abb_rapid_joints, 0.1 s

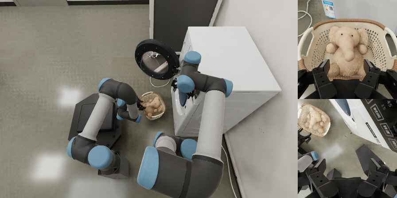R joints -203 -117 117 -88 -90 18, 319 -242 747, -4 1 -100, -66 -75 2, 85. L joints -204 -11 101 -217 -122 35, 571 3 203, 26 -69 -68, -94 -34 -1, 68. Camera -167 -11 1503, 52 -3 -85, -7 -100 -1
T_ROB_R: MoveAbsJ [-203.0,-116.8,117.2,-88.0,-90.3,18.0], vmax, fine, tool0;
T_ROB_R: g_MoveTo 84.9;
T_ROB_L: MoveAbsJ [-203.9,-11.0,101.2,-217.1,-121.7,35.4], vmax, fine, tool0;
T_ROB_L: g_MoveTo 68.0;

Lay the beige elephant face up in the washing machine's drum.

T_ROB_L: MoveAbsJ [-205.2,-8.9,98.5,-217.0,-120.9,34.1], vmax, fine, tool0;
